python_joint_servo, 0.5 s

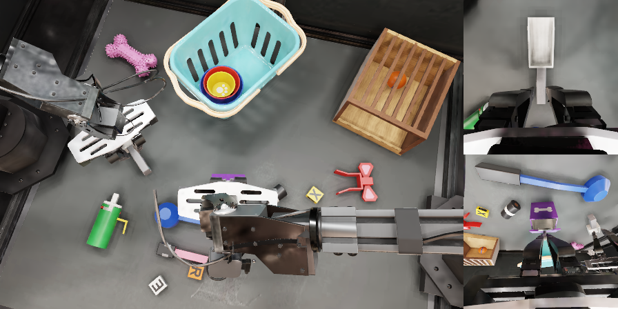R joints 11 25 -5 -28 71 -82, 4 13 103, 41 11 -90, -22 97 2, 13. L joints 6 -9 47 2 53 -134, 30 216 59, 0 0 -100, 75 -66 0, 27. Camera -115 -29 700, 28 8 -96, 24 -97 -1
right.servo_j([0.195, 0.439, -0.085, -0.491, 1.234, -1.423])
right.gripper.move(0.013)
left.servo_j([0.107, -0.156, 0.814, 0.036, 0.921, -2.333])
left.gripper.move(0.027)

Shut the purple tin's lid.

right.servo_j([0.376, 0.557, -0.007, -0.937, 1.331, -1.054])
right.gripper.move(0.000)
